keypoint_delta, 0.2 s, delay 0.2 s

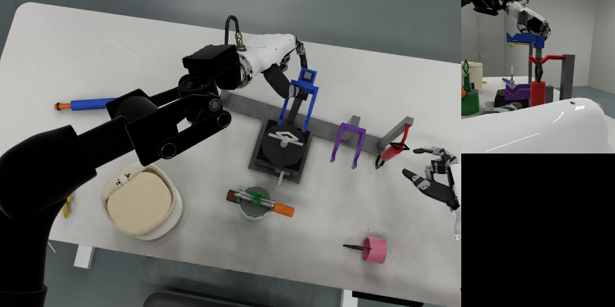R 351 850 209, -86 -14 50, 51 -4 86, 38, tips -42 125 185, -41 181 195, -48 131 147, -67 136 137, -87 143 130. L 127 736 332, 71 67 -20, 24 4 97, 36, tips 17 106 196, 16 175 199, 28 130 154, 49 134 149, 71 139 144. Camera 967, 0 97 26, 100 0 0

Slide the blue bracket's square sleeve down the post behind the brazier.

R500500500497500494504499506t500500500i500500500 L500514500495500484503501517t500500500i500500500
